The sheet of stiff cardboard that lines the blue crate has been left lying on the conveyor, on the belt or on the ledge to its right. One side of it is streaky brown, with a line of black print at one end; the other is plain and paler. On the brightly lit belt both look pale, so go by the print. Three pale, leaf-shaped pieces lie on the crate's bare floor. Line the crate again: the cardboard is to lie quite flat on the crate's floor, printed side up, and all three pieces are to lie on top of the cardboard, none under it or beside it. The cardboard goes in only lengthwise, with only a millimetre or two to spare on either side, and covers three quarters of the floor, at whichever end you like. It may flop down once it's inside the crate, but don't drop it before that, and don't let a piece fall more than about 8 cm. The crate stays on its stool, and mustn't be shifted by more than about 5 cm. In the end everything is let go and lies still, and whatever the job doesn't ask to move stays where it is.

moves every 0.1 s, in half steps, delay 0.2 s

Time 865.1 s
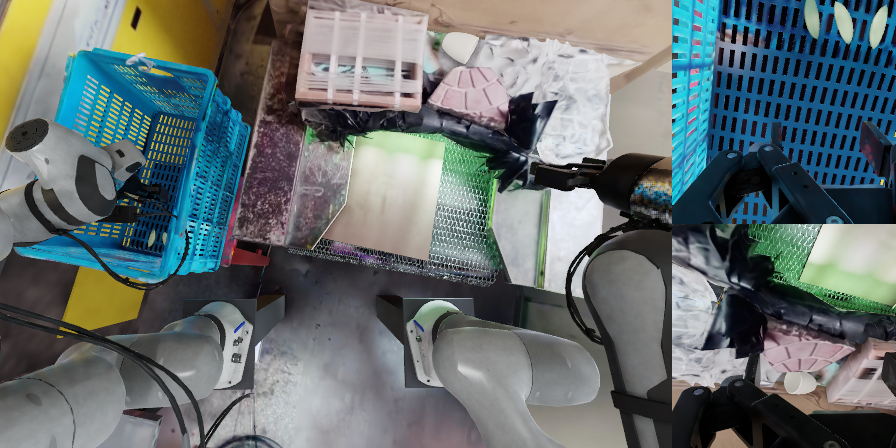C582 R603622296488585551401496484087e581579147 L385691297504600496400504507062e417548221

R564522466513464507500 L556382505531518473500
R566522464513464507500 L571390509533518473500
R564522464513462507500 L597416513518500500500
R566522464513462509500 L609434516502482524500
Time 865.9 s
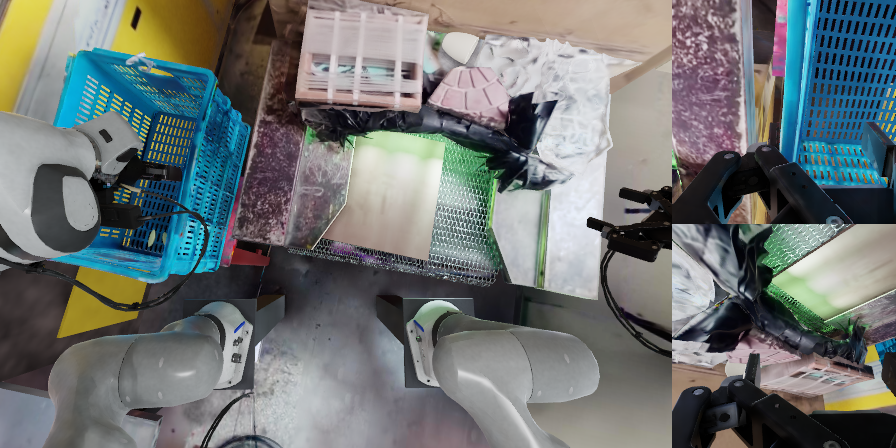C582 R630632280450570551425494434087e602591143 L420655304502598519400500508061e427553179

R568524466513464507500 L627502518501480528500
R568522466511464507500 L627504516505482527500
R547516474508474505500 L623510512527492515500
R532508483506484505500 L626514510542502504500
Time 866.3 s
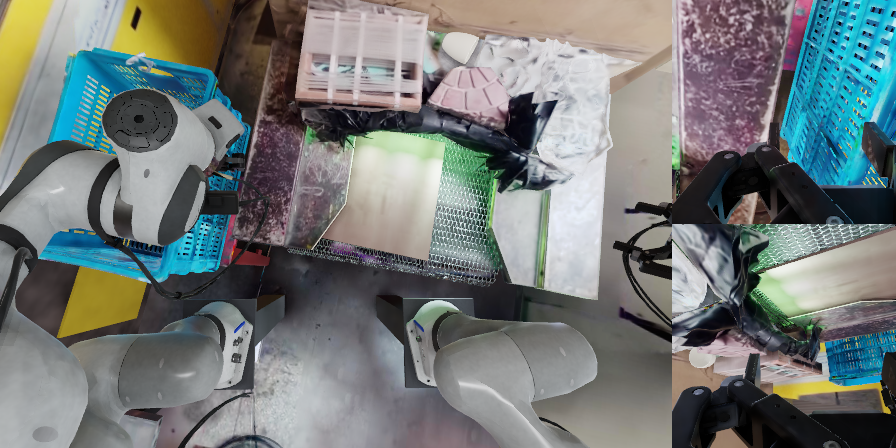C582 R643637273434562542445499416087e615596147 L448655307480596520402481494061e435552183

R513504493504494500500 L620524501551506497500
R505502494 L621530497550504499500
L624528502550504499500
L622530504550504499500
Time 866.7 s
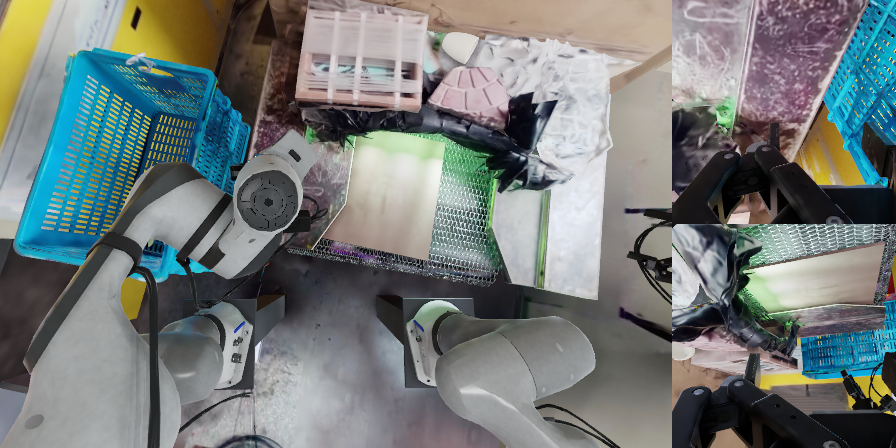C582 R647638271430560539452500413087e621598149 L476659308481585550402483491061e445555180

L622530502550506499500
L628530502552506501500
L632538507554504501500e633676414
L627542512554504499500
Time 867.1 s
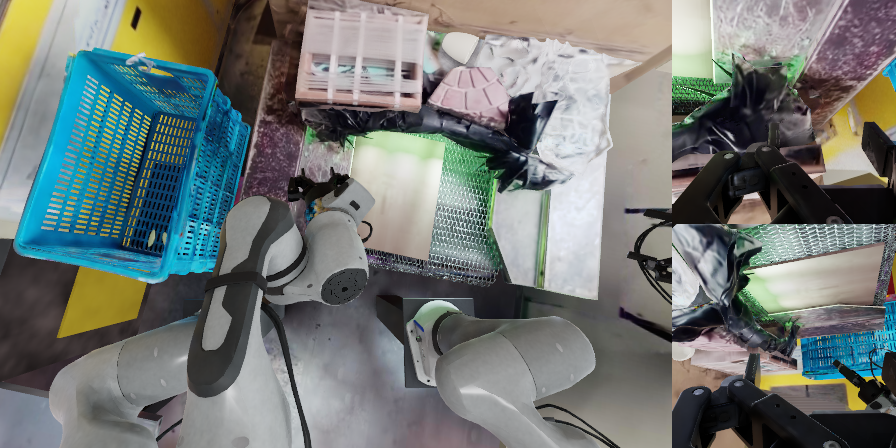C582 R647638270430560539452500413087e621598149 L502665308486563577401489491061e466573170

L618552523531512495500
L612560531507518495500
L600568552480520494500
L594576565472524495500
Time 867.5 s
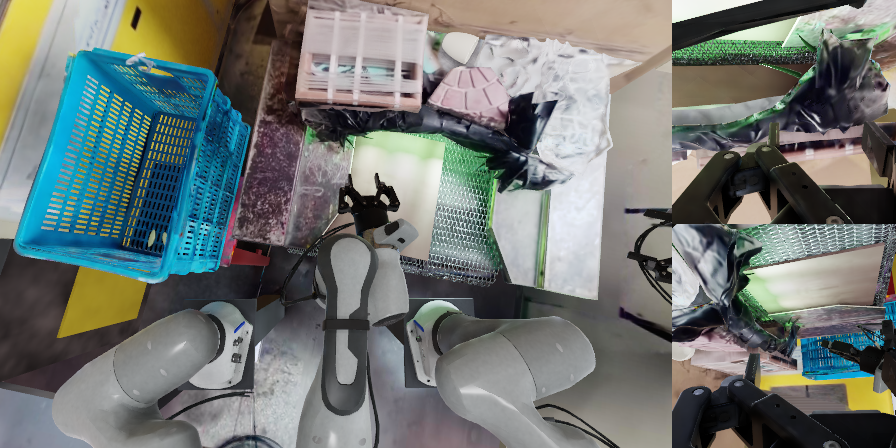C582 R647638270430560539452500413087e621598149 L531678312497544590400493500061e488599168

L586588562468526495500
L581586558472524495500
L560564540480516496500
L542544526486512499500
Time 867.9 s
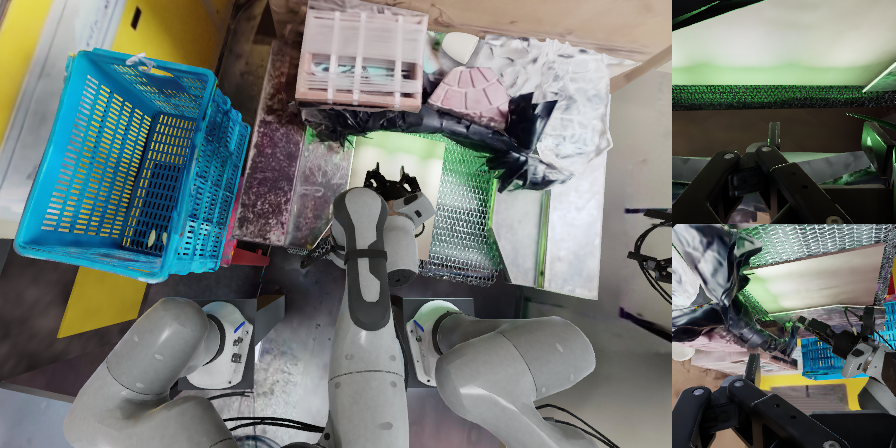C582 R647638270430560539452500413087e621598149 L546692323512560579401498516061e498597188

L514518505494506501500
L502506498
L496500498
L496502498
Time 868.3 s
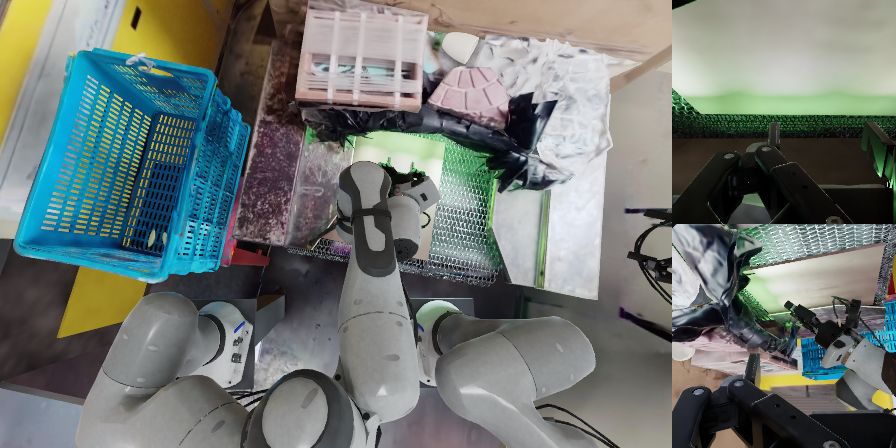C582 R647638270430560539452500413087e621598149 L552698326517565575402500522061e501595201

L496500502
L494500501
hold
hold
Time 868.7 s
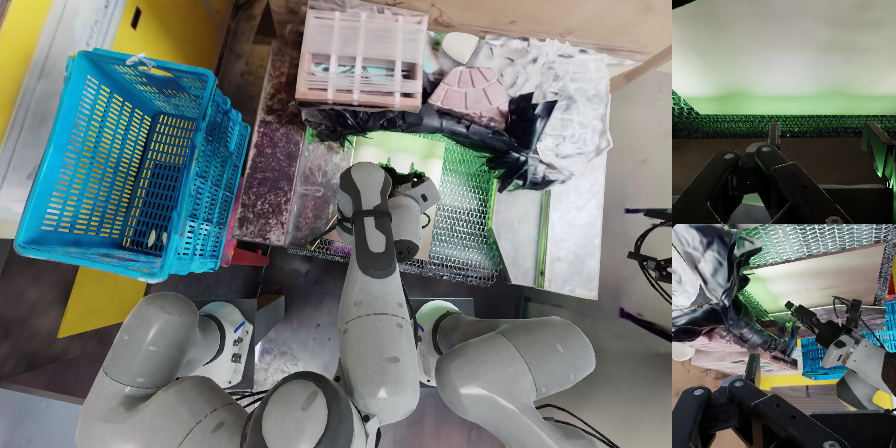C582 R647638271430560539452500413087e621598149 L551698326516565575402500522061e501595201

hold
hold
hold
hold
